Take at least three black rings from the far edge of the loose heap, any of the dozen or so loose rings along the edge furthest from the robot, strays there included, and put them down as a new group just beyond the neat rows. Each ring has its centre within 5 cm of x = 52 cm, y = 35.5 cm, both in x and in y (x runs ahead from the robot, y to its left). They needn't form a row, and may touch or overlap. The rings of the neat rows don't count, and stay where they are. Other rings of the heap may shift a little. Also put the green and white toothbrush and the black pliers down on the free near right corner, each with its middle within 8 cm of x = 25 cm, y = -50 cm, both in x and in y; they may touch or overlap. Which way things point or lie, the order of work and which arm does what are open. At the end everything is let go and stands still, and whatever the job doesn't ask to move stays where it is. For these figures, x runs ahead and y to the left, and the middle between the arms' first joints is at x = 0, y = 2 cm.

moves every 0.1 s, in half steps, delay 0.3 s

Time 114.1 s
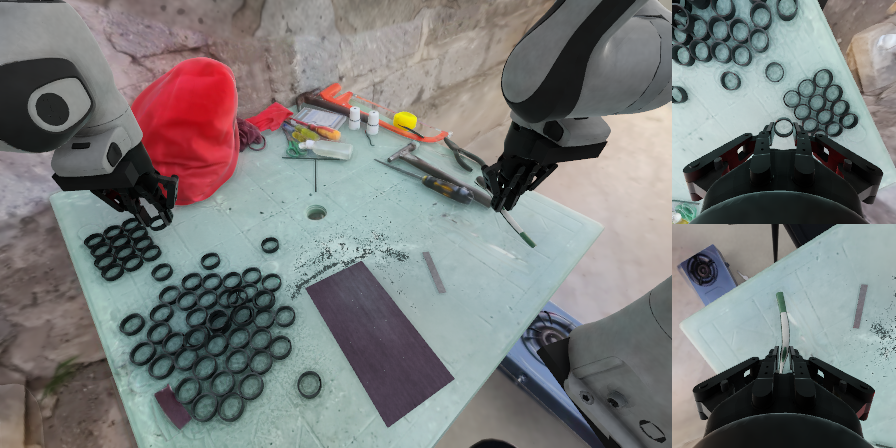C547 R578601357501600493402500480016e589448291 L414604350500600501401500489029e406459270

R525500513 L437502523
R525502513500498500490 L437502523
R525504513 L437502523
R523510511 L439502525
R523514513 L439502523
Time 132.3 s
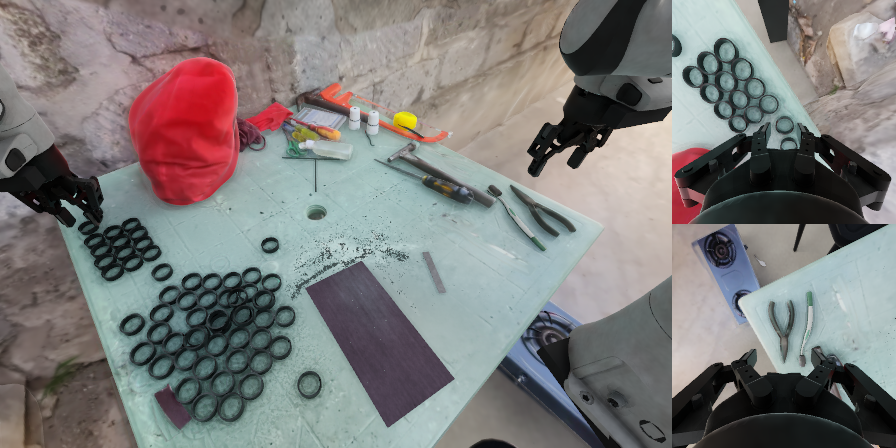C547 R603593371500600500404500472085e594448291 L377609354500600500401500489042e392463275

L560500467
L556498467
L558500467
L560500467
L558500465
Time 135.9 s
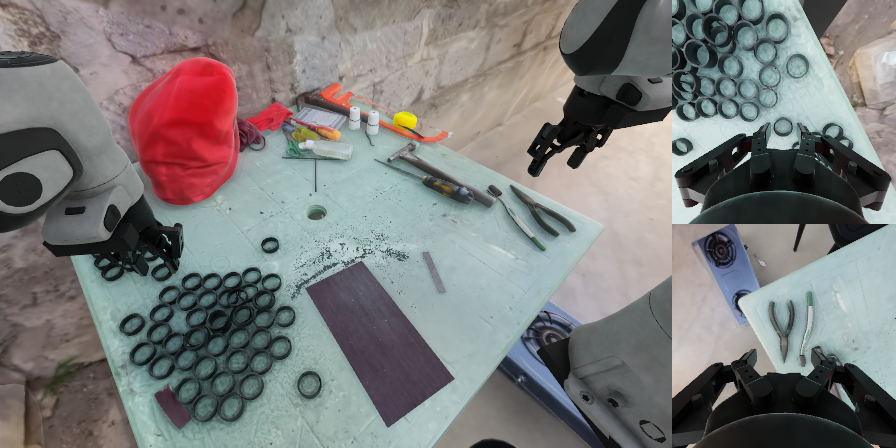C547 R603593371500600500404500472085e594448291 L423612327500600500401500489040e407456266

L500500500500500500470
L500500500500500500470
L500486500
L500472502
L487460511
L475460521
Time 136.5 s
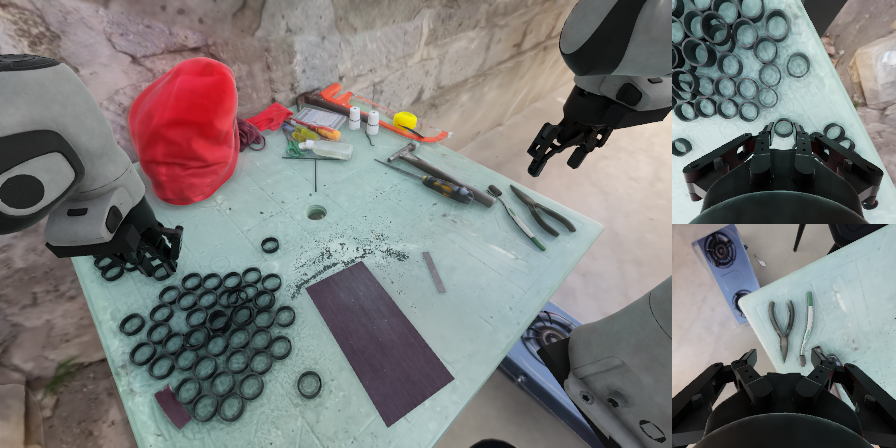C547 R603593371500600500404500472085e594448291 L423612328500600501401500489030e407456266

L462478534
L460490542
L458500544
L456502546
L456502546
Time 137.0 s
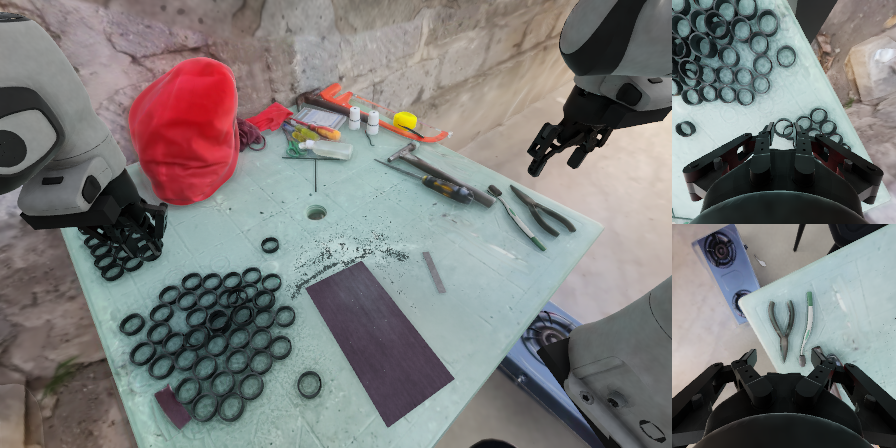C547 R603593371500600500404500472085e594448291 L417604333500600501401500489030e406454261

L458502546
L456502546
L456502546
L456502546
L456500544
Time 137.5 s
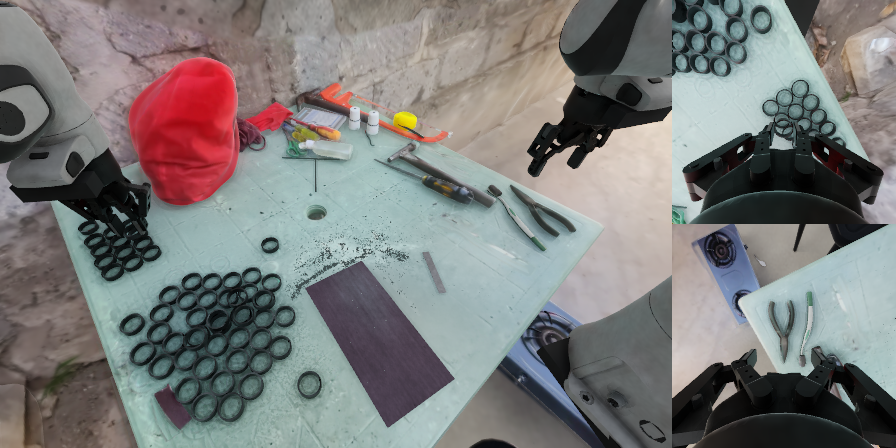C547 R603593371500600500404500472085e594448291 L405604345500600501401500489030e402457267

L456502544
L460504540
L475504527
L485510521
L485514517
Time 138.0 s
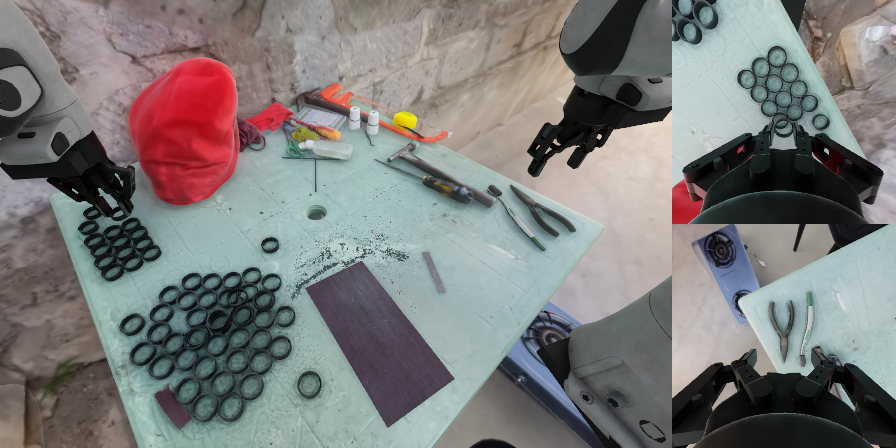C547 R603593371500600500404500472085e594448291 L394604357500600501401500489030e397461273

L481518519
L485512515
L494510508
L500512504
L500516502
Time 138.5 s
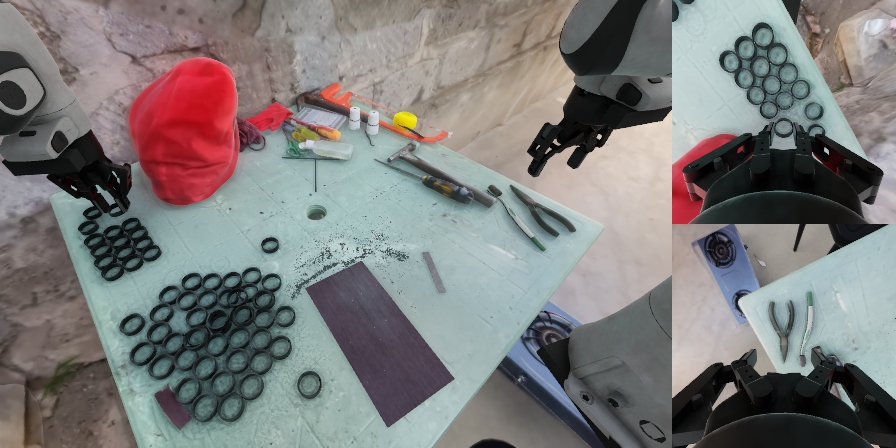C547 R603593371500600500404500472085e594448291 L389607362500600500401500489030e395465278

L498514504
L498512502
L498512502
L500508504
L500504504
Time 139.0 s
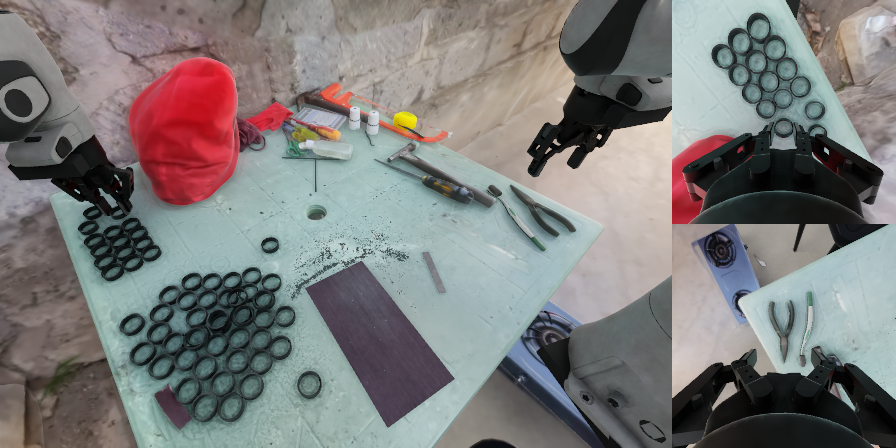C547 R603593371500600500404500472085e594448291 L388610362500600500401500489030e394466280

hold
hold
hold
L500500500500500500514
L500500500500500500512
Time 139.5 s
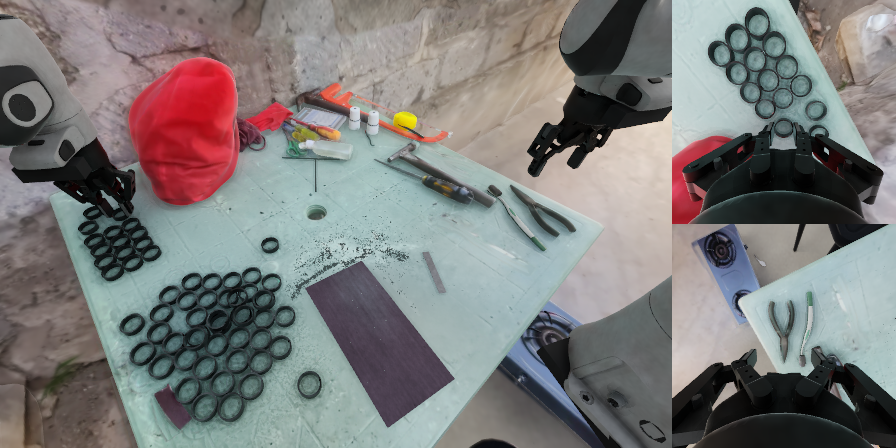C547 R603593371500600500404500472085e594448291 L388612363500600500401500489030e393467281

L500494500500500500512
L500490500500500500506
L500468500
L500450498
L502438496498500500540
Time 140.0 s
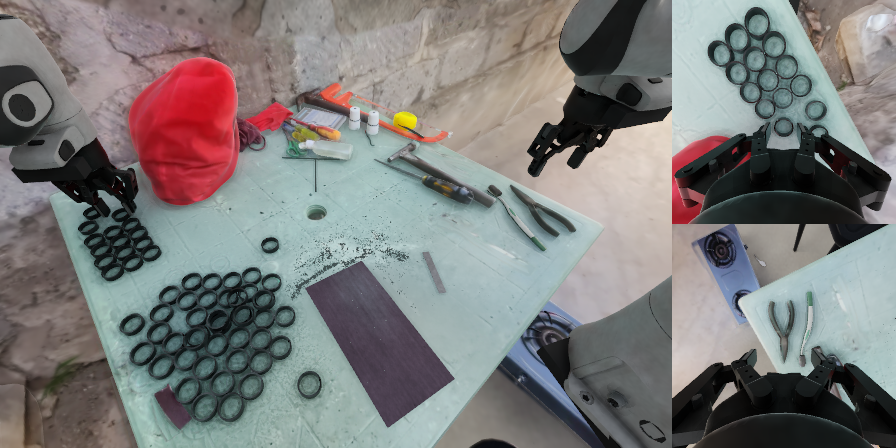C547 R603593371500600500404500472085e594448291 L388611363500600501401500489042e394467280

L502442494498500498540
L502446496500500498540
L502444498500500498531
L502466496500500500522
L504490496500500500513
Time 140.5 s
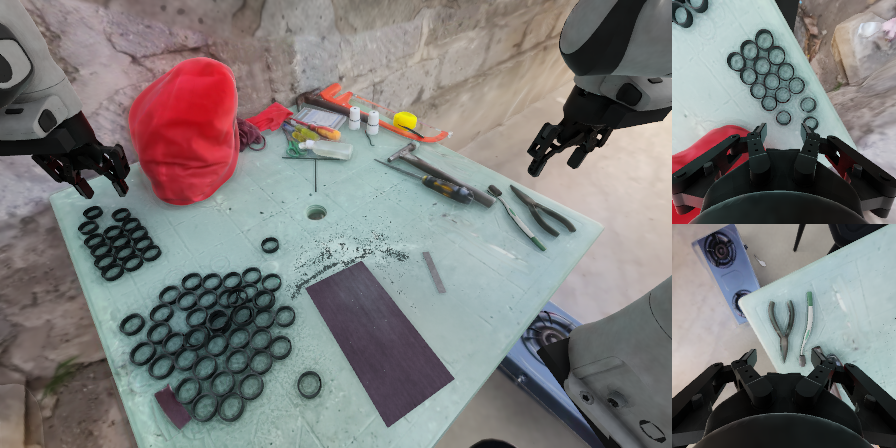C547 R603593371500600500404500472085e594448291 L388599363499600500401499489058e395462274

L502506496
L500504500
hold
hold
hold
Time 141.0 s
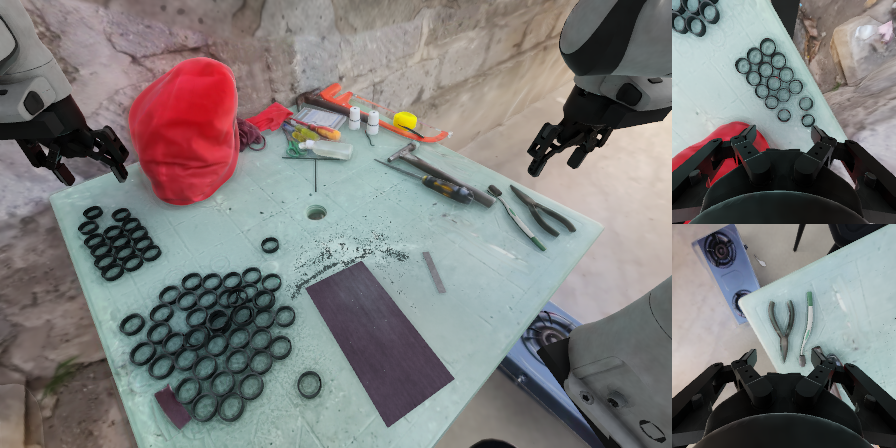C547 R603593371500600500404500472085e594448291 L388593363499600500401499488085e396459270

hold
hold
hold
hold
hold
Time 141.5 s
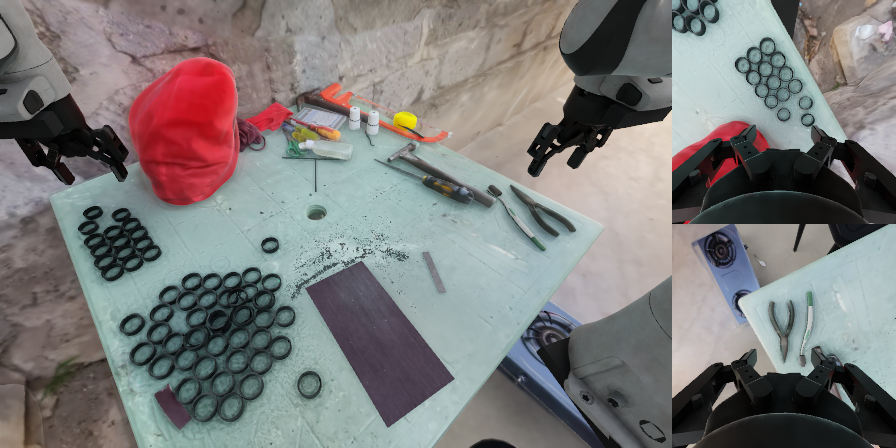C547 R603593371500600500404500472085e594448291 L388593363499600501401499488085e396459270

hold
hold
hold
hold
hold
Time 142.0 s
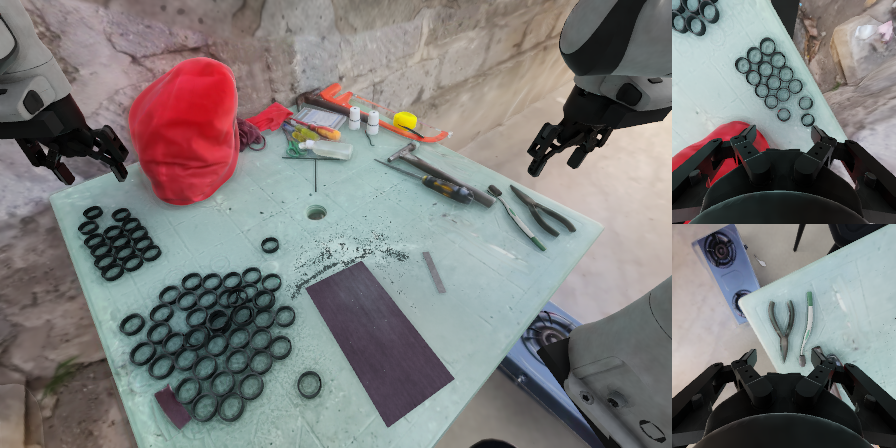C547 R603593371500600500404500472085e594448291 L388593363499600501401499488085e396459270

hold
